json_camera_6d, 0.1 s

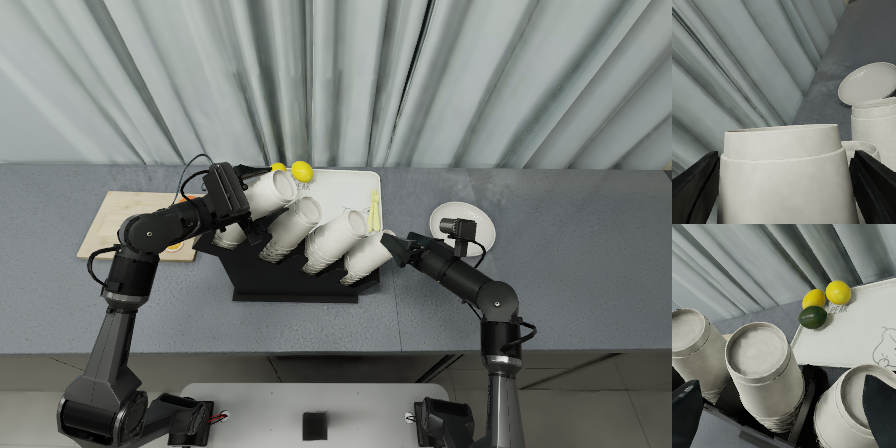R 129 29 699, -62 -45 64, 71 2 71, 84. L -113 -58 629, 74 -34 58, 39 92 5, 68. Camera 883, 3 -56 -83
{"right": {"position": [0.129, 0.029, 0.699], "rotation": [0.334, -0.893, -0.302, 0.706, 0.025, 0.708], "gripper": 0.084}, "left": {"position": [-0.113, -0.058, 0.629], "rotation": [0.545, -0.192, -0.816, 0.391, 0.919, 0.045], "gripper": 0.068}}

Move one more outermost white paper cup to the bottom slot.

{"right": {"position": [0.106, -0.009, 0.627], "rotation": [0.374, -0.871, -0.319, 0.673, 0.018, 0.740], "gripper": 0.084}, "left": {"position": [-0.078, -0.082, 0.600], "rotation": [0.548, -0.210, -0.810, 0.410, 0.911, 0.041], "gripper": 0.063}}
